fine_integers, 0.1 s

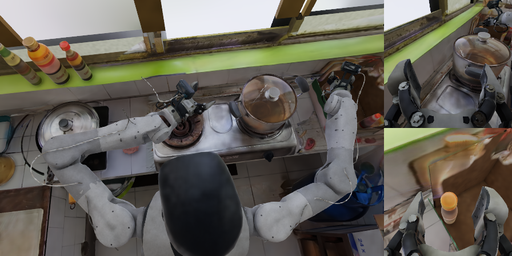R 638 -693 240, 85 -40 -34, -42 -91 0, 73. L 474 -52 386, 60 -80 0, -80 -60 0, 95. Camera -8 -5 1207, 38 1 -93, -1 -100 -2
63798,-69341,23984,23318,-5156,16331,7280,47390,-5170,38587,16666,-8283,16659,9512

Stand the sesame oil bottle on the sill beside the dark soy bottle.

64072,-69452,23572,23308,-5137,16355,6206,47384,-5172,38587,16670,-8276,16668,9579
